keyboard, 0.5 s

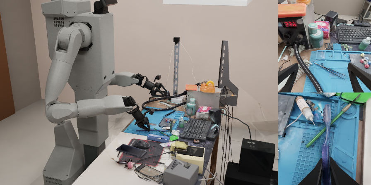R 59 874 1719, 59 80 -11, -19 1 -98, 13. L 177 748 2026, 86 39 -31, -34 -2 -94, 89. Camera 894, 0 34 94, 100 0 0

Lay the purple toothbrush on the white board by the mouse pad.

R> a21 r39 s12 q5 x13
